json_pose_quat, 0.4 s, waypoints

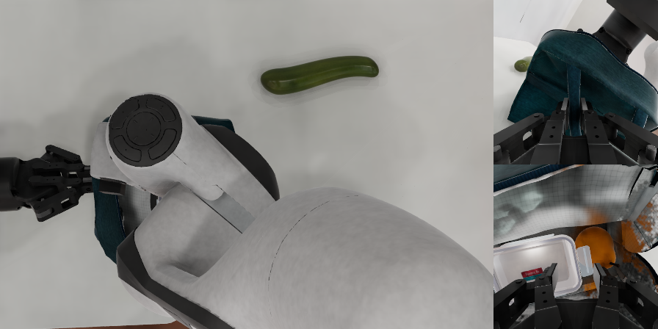R 332 53 111, 7 -2 -100, 98 -17 7, 44. L 338 175 108, 2 -100 -4, -83 -4 55, 12. Camera 142 -23 1010, 22 -1 -97, -5 -100 0
{"right": {"position": [0.332, 0.053, 0.111], "rotation": [0.032, 0.764, 0.644, 0.018], "gripper": 0.044}, "left": {"position": [0.338, 0.175, 0.108], "rotation": [0.606, 0.639, -0.335, 0.336], "gripper": 0.012}}

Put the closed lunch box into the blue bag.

{"right": {"position": [0.323, 0.073, 0.225], "rotation": [0.001, 0.701, 0.713, -0.003], "gripper": 0.043}, "left": {"rotation": [0.607, 0.638, -0.335, 0.335], "gripper": 0.000}}
